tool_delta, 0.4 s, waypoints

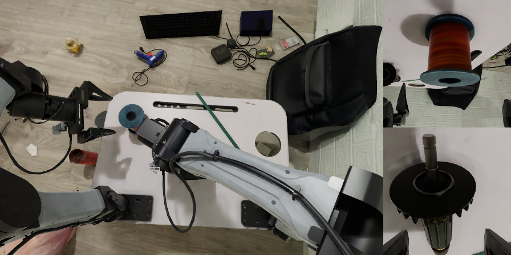R 3 553 59, 15 99 3, -5 -2 100, 65. L -238 491 171, 67 74 11, -19 3 98, 98. Camera 871, -2 96 27, 100 2 0

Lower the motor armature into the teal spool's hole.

R491491540503496500496 L498502499499498500500
